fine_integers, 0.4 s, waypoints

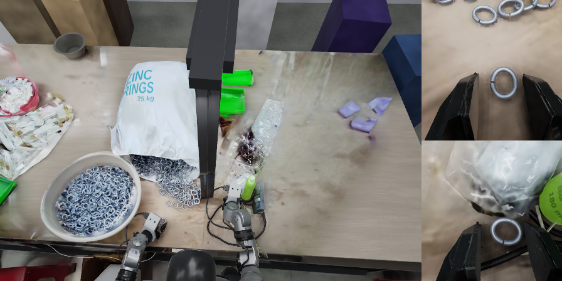R 369 -124 12, 57 -9 -82, -17 -99 -1, 37. L 267 174 10, 67 -36 -64, -47 -88 0, 37. Camera 20 -28 1168, 48 0 -88, 2 -100 1
36871,-12421,1171,29402,-2539,9374,3652,26750,17424,977,25922,-6498,12060,3739

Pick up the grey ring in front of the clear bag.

36013,-12804,649,29382,-2347,9022,1468,26419,17363,616,25875,-6498,11912,1045
